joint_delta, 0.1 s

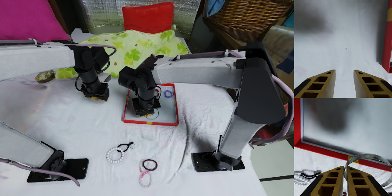R joints 57 106 82 -65 0 46, 188 -20 81, 1 1 -100, 19 -98 -1, 2. L joints -27 91 68 -63 -1 -13, 265 182 103, 9 -1 -100, -23 -97 -1, 25. Camera -86 4 542, 62 -6 -78, -6 -100 4

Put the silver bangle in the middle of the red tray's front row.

R421549490573500382498 L383381387512499493501
